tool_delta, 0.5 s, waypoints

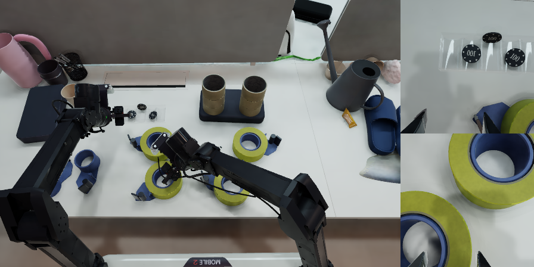R -112 762 343, -49 82 28, 55 4 83, 41. L -318 691 489, -2 80 60, 100 0 4, 48. Camera 849, -2 86 51, 100 2 0

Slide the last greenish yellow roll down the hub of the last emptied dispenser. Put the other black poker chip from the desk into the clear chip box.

R508471426500501500501 L500500500500500500501
